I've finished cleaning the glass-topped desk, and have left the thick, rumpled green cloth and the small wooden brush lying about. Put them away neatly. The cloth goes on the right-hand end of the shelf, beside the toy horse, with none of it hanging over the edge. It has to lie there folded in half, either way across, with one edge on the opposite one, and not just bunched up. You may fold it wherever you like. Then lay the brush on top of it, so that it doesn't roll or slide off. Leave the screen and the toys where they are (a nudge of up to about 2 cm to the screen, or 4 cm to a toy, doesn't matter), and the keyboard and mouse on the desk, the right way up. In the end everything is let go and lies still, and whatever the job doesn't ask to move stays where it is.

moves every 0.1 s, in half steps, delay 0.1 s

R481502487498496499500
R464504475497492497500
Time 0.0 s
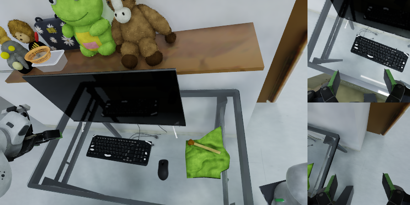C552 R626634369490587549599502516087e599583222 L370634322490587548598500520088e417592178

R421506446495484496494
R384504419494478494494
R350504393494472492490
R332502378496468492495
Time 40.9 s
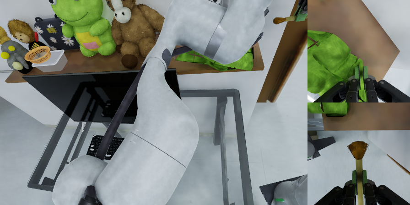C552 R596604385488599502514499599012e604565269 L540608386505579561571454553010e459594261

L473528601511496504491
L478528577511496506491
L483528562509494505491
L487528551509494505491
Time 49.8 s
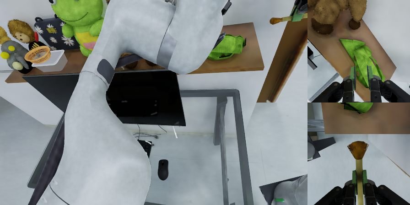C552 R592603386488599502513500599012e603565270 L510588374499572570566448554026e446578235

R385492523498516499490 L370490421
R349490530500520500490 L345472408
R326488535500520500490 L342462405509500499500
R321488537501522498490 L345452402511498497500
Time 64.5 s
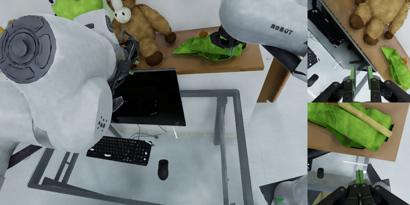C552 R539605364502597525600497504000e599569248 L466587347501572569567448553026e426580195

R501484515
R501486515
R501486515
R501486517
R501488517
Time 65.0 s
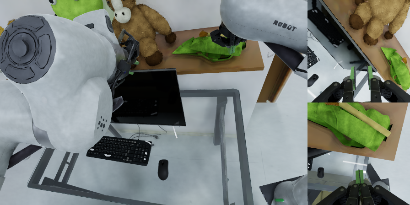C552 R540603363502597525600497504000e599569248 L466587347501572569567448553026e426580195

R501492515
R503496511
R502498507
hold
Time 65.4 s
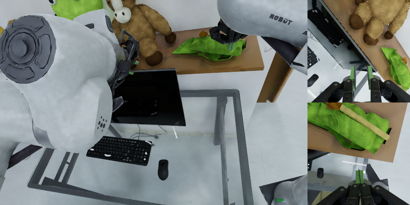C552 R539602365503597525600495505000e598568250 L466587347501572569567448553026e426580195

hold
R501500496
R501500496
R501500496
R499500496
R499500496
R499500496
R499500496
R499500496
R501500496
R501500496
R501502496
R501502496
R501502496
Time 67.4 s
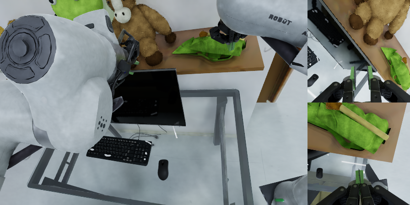C552 R540602365504597525600495505000e598568250 L466587347501572569567448553026e426580195

hold
hold
R499500502500502500540
R499500502500502500540
R499500502500502500539
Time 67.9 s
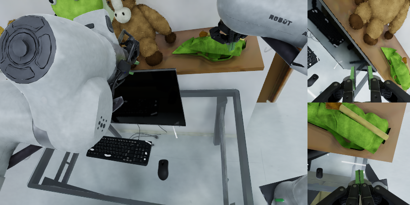C552 R540602365504597525600495505007e598568250 L466587347501572569567448553026e426580195

R499500502500502500525
R499500502500502500512
hold
hold
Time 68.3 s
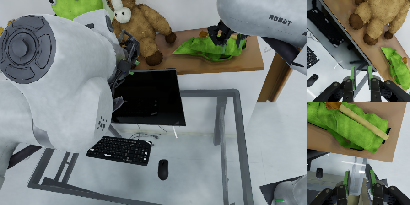C552 R540602365504597525600495505040e598568250 L466587347501572569567448553026e426580195

hold
hold
hold
hold
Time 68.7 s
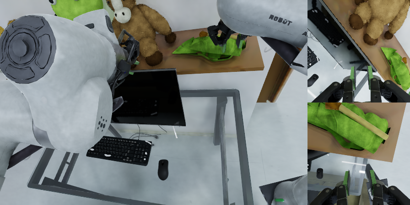C552 R540602365504597525600495504040e598568250 L466587347501572569567448553026e426580195

hold
hold
hold
hold
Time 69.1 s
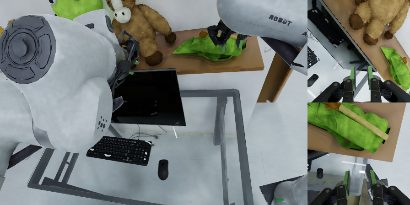C552 R540602365504597525600495504040e598568250 L466587347501572569567448553026e426580195

hold
hold
hold
hold
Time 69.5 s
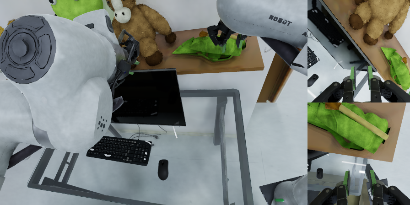C552 R540602365504597525600495504040e598568250 L466587347501572569567448553026e426580195

hold
hold
hold
hold
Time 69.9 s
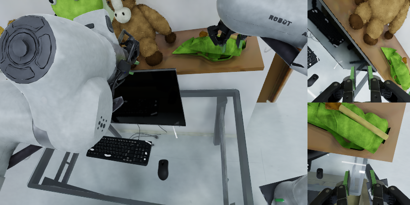C552 R540602365504597525600495504040e598568250 L466587347501572569567448553026e426580195

done
